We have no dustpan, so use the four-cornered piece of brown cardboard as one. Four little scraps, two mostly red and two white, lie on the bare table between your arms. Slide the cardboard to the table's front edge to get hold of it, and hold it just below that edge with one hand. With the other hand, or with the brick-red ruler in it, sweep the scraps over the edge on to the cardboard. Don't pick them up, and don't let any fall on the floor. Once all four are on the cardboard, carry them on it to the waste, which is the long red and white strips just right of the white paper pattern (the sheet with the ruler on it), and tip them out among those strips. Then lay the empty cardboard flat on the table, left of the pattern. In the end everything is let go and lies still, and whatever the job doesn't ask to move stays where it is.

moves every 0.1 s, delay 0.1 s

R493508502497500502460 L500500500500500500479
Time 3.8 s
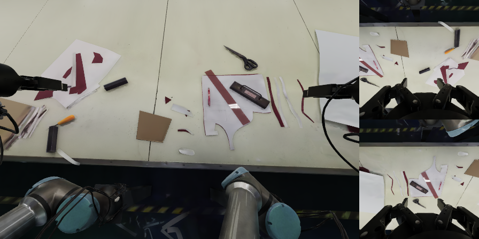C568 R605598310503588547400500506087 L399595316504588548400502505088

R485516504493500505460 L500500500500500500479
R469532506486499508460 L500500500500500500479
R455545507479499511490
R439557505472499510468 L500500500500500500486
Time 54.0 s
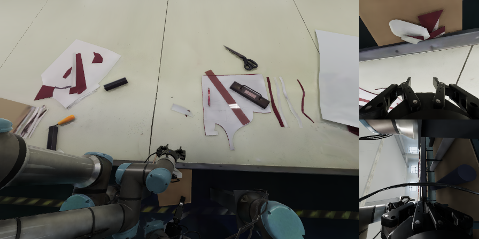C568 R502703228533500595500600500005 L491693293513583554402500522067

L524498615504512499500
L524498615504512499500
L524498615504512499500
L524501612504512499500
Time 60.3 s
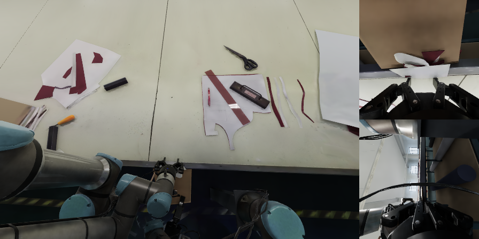C568 R501704229533500594500600500005 L486701274506582557401500511068

L499500492500500502500
L499501492
L500501491500500499500
L500501488
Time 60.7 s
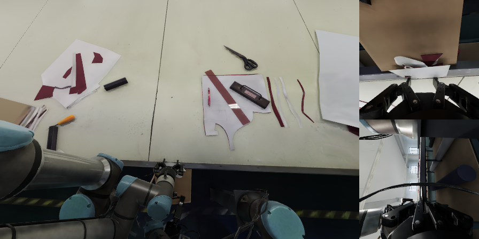C568 R501704229533500594500600500005 L486701272505582557401499511068

L499500485
L498500484
L498500482
L498500482
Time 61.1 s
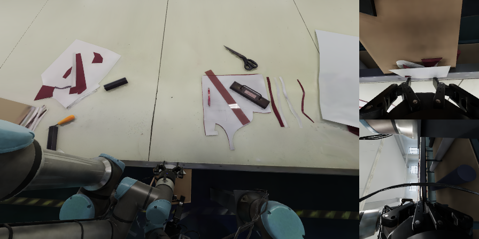C568 R501704229533500594500600500005 L486701269506582557401500511068

L498500481
L498501483498500500500
L498503484497500501500
L498504485495500501500
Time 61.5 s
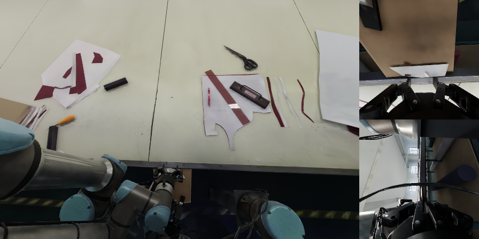C568 R501704229533500594500600500005 L485702264506582557401500511068

L498504485493500501500
L499503489494500500500
L500502492495500500500
L500501495
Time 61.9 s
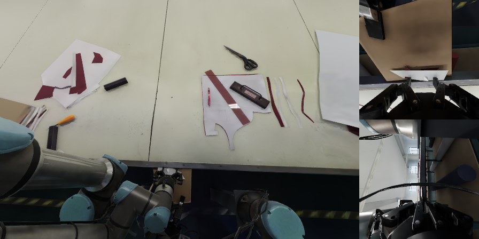C568 R501704229533500594500600500005 L485703261506584553401500511067

L500500498
hold
hold
hold
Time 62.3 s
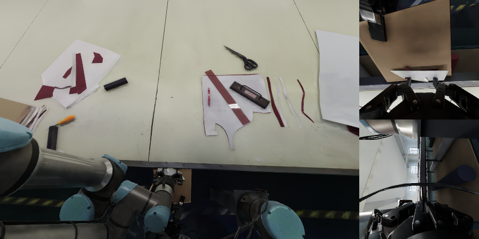C568 R501704229533500594500600500005 L485703260506585552401500511067

hold
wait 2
L500496500
L500492501
L499479503
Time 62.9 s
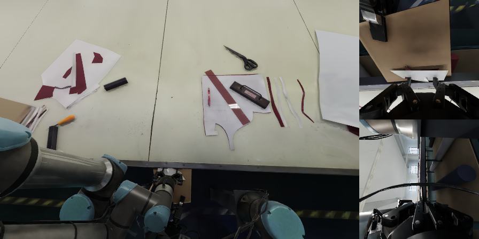C568 R501704229533500594500600500005 L485702260506586551401500511067

L498467506
L486453515
L475443524500499500500
L458438534499498500500
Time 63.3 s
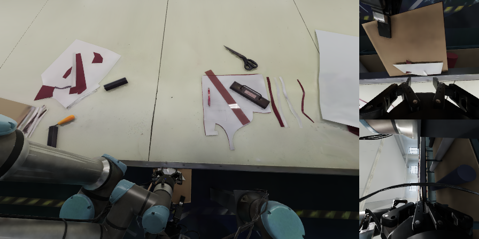C568 R501704229533500594500600500005 L484695262506586551401500511067

L445436542498497500500
L433438547498497500500
L425441550498497500500
L419446551498497500500
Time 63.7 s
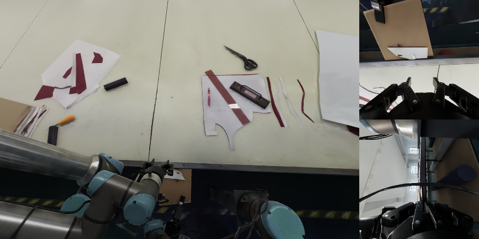C568 R501704229533500594500600500005 L472680271505586550400500509067

L415450551498497500500
L412456550498497500500
L409460549498497500500
L415466544498498500500
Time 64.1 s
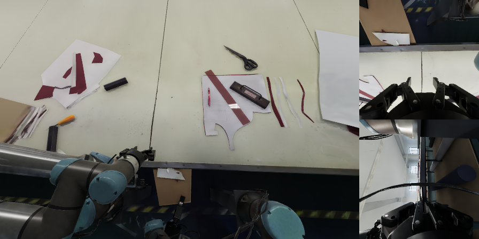C568 R501704229533500594500600500005 L455669282503587549400500507067

L421470539498498500500
L438477531
L452482524
L469488515
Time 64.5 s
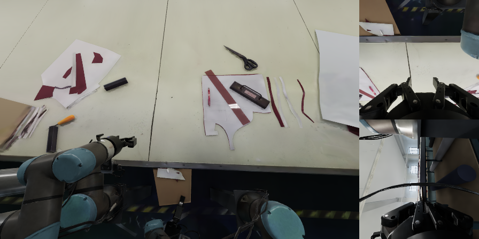C568 R501704229533500594500600500005 L434660294502588547400500504067

L481493509
L490496505
L496498503
L498499501
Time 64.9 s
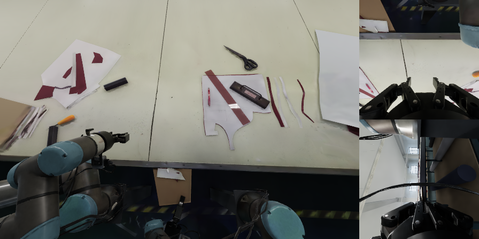C568 R501704229533500594500600500005 L428658297502588547400500504067

hold
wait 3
R500501498501500501495
R500502497502500502495
R501503493504500504495
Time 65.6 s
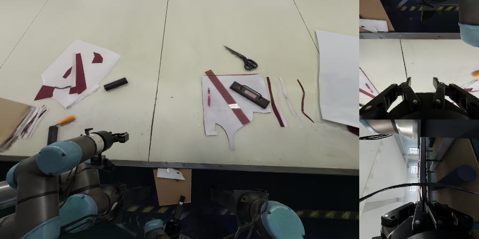C568 R501704229533500594500600500005 L428658297502588547400500504067

R501504490505499505495
R501493490505500505495
R501481491505501504495
R502468497504502502495
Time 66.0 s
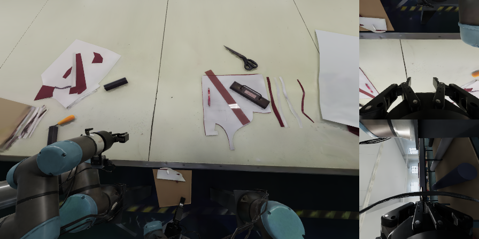C568 R502704227533498594497600504005 L428658297502588547400500504067

R503458502504503501495
R504454507503504501495
R505455511502505501495
R506461512501505501495
